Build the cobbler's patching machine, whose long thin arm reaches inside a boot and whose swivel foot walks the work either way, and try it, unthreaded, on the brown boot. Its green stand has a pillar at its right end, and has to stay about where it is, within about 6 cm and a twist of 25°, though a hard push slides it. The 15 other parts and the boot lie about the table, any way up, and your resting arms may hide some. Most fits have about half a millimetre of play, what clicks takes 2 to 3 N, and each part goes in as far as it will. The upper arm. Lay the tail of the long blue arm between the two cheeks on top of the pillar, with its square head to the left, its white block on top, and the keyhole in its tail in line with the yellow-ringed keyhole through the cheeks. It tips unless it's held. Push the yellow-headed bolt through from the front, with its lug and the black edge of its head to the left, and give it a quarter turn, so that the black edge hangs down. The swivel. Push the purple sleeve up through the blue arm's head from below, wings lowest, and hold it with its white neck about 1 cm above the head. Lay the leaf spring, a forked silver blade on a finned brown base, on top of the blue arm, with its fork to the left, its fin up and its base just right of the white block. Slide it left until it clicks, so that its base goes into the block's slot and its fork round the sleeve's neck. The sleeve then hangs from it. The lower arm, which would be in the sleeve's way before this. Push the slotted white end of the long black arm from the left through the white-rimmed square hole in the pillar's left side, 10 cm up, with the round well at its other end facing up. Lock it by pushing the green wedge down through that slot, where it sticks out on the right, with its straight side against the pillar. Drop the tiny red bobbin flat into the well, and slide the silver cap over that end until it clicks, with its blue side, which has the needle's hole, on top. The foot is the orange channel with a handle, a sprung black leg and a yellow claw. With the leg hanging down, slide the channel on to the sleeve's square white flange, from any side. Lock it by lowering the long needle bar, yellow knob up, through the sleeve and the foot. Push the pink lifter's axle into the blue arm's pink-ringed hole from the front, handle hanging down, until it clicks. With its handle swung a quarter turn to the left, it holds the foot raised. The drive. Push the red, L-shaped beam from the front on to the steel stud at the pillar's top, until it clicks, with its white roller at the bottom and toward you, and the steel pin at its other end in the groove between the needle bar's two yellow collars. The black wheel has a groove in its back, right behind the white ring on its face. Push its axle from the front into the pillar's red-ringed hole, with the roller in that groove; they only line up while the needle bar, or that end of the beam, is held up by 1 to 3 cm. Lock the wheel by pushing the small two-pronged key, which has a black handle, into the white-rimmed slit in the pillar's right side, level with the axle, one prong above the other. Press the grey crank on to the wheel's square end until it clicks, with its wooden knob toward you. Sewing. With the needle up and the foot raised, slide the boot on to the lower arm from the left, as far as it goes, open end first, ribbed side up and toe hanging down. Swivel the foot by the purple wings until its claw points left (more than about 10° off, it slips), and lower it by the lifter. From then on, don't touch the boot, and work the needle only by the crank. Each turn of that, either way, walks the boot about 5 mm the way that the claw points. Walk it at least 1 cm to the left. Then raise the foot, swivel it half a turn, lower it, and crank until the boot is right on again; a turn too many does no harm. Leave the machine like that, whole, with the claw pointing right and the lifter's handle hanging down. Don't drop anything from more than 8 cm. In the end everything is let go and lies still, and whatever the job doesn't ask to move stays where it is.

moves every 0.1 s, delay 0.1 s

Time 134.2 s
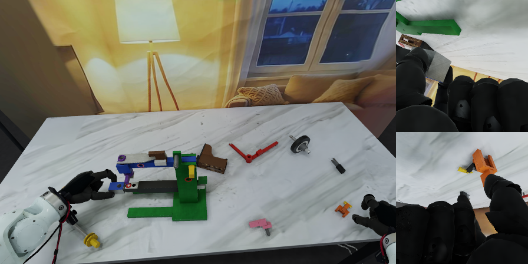C544 R620658327464569563425519437031e608590208 L429654345586550507491501600027e391596235

L507499500
L507500500
L505500499
L504499499
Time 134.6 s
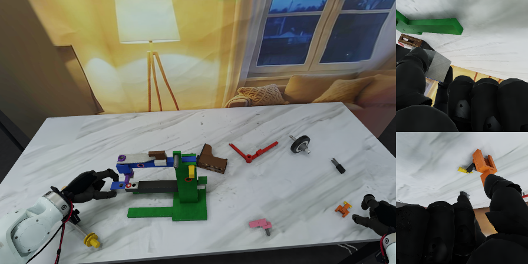C544 R620658327464569563425519437031e608590208 L430654346586550508490501600026e392597235

L504499499
L502499499
L501500500
hold
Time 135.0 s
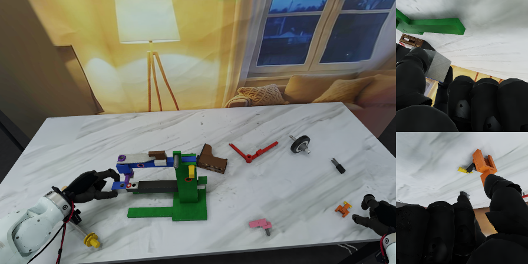C544 R620658327464569563425519437031e608590208 L431654346587550508491501600026e392597235

hold
L506499500
L511499500
L515500499
L514500499
L510500500
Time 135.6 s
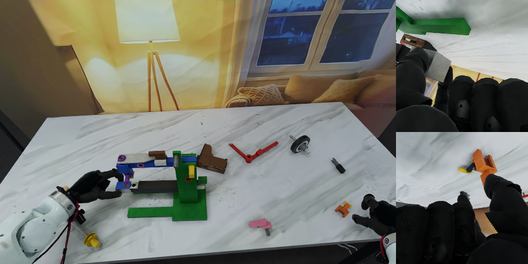C544 R620658327464569563425519437031e608590208 L435654346586550508490501600026e392598234

L510500499
L511500499
L512500499
L511500499
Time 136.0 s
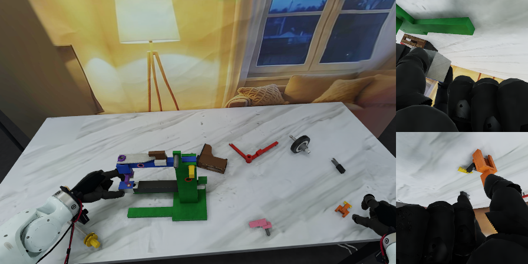C544 R620658327464569563425519437031e608590208 L437654346586550508490501599026e393598234

L510500499
L510500499
L508500499
L505500499
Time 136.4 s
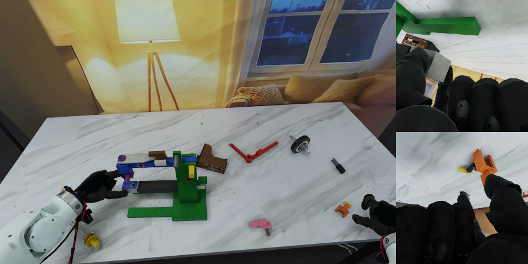C544 R620658327464569563425519437031e608590208 L440654346586550508490501600026e393599234

L503500499
hold
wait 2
R497498501494504496500 L501500500500500500514
R495496502488507492500 L500500500500500500509
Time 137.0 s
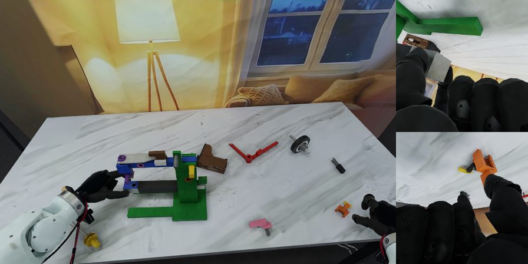C544 R621658326466571562424518438031e608590209 L440654346586550508490501600026e394599234

R490491506487507490500 L497502500500500500519
R490491506487507490500 L493505500500500500512
R491494505493503495500 L483499501500499500506
R493496505 L476491501
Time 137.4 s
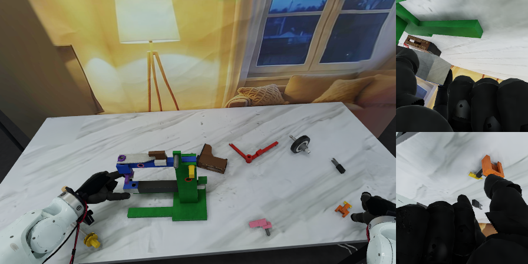C544 R619656327483584551419518444031e612589214 L440654345587549507491501600040e393599234

L469483498501497500500
L470482496501497499500
L479488496
Re496504498 L484489495500496498500
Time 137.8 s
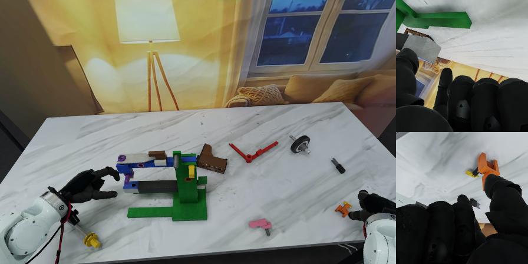C544 R618656327483584551420518443031e612589215 L430648344587548509489501599040e389594231

Re495505497 L486488493501495497500
L486489493501495497500
L488491494500496498500
L490493496500497499500
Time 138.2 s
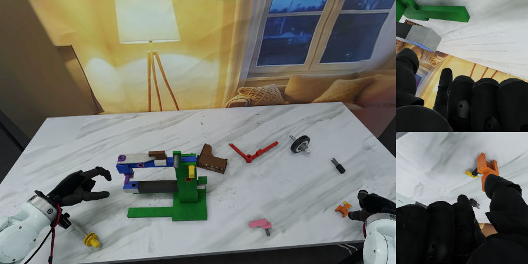C544 R618656327483585551420518443031e611589214 L427645341589543514484501599041e387591227

L491494497501497499500e499498492
L492494498501497499500e500499492
L492495498501497499500
L492494498500497498500
